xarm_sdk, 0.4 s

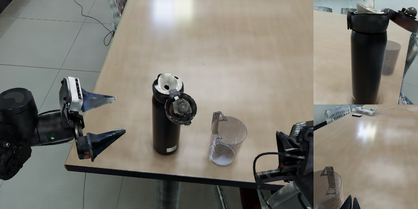R 284 -230 156, 92 33 -19, 34 -94 0, 0. L 299 103 137, 47 -88 -7, -88 -47 1, 88. Camera -62 -50 599, 66 11 -75, 17 -99 0
right.set_servo_cartesian([283.7, -229.7, 156.0, 179.6, -78.8, 20.0])
right.set_gripper_position(0)
left.set_servo_cartesian([298.5, 103.4, 136.8, 171.3, -86.1, -53.1])
left.set_gripper_position(842)

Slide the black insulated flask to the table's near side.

right.set_servo_cartesian([283.7, -230.1, 156.2, 179.6, -78.8, 19.9])
left.set_servo_cartesian([312.6, 60.5, 139.3, 169.8, -86.1, -55.3])
